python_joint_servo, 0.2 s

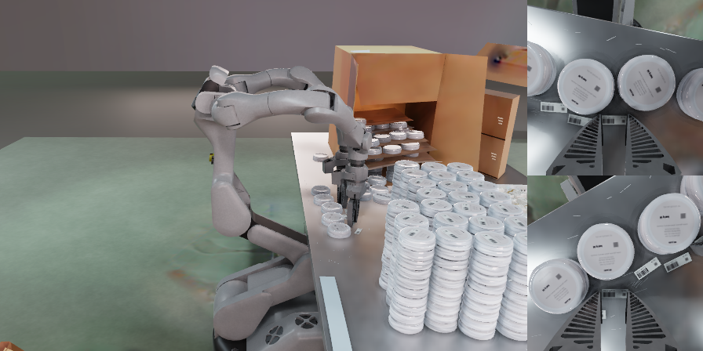R joints 22 -28 -132 -93 14 3 56, 243 -107 20, 0 0 -100, 53 85 0, 43. L joints -20 24 130 -85 -1 -26 -54, 240 82 16, 0 -1 -100, -14 99 -1, 42. Base. Camera -180 -1719 809, 4 94 -34, 100 -4 0
right.servo_j([0.391, -0.487, -2.307, -1.625, 0.240, 0.045, 0.977])
right.gripper.move(0.043)
left.servo_j([-0.343, 0.417, 2.263, -1.490, -0.019, -0.446, -0.945])
left.gripper.move(0.042)
base.move(0.000, 0.000, 0.000)

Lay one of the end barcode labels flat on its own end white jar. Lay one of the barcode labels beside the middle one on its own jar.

right.servo_j([0.389, -0.483, -2.311, -1.622, 0.241, 0.046, 0.971])
right.gripper.move(0.044)
left.servo_j([-0.338, 0.416, 2.264, -1.489, -0.011, -0.442, -0.944])
left.gripper.move(0.044)
